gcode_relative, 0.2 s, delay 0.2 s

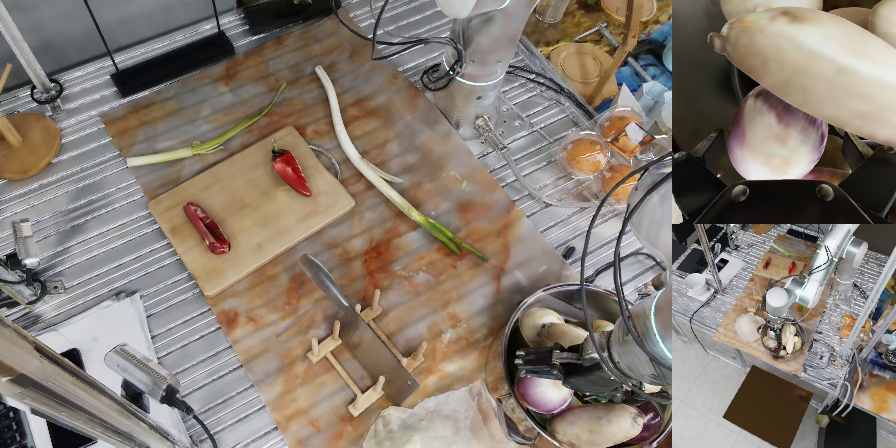R 223 554 99, 10 -8 -99, -69 71 -12, 95. Camera 623 546 990, -24 -39 -89, -88 48 2

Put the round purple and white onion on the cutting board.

G91 G1 X0.4 Y-0.8 Z-2.3 A0.0 B0.0 C0.0 S96.0
